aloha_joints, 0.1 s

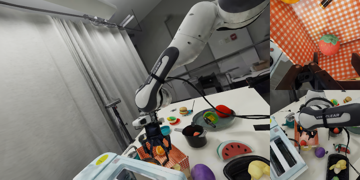R joints -13 38 20 -93 10 129 -120, 680 116 102, -3 34 -94, -89 -43 -12, 61. Camera 343 449 469, 66 -75 -6, -69 -58 -44
[-0.227, 0.667, 0.355, -1.629, 0.168, 2.257, -2.087, 0.69]

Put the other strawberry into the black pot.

[-0.210, 0.704, 0.349, -1.612, 0.151, 2.269, -2.094, 0.69]
